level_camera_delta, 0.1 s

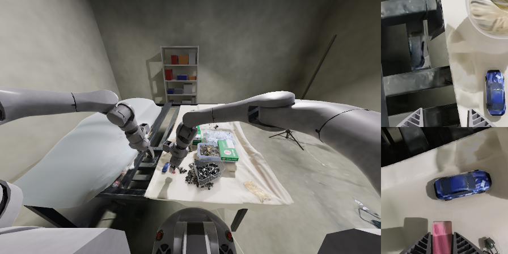R -113 570 446, -28 95 13, 42 0 91, 20. L -265 495 493, 5 97 25, 98 0 -21, 45. Base. Camera 621, 0 50 87, 100 0 0

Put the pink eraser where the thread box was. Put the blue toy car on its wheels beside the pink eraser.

R497519500500500500480 L500499501500500500501 B500500500
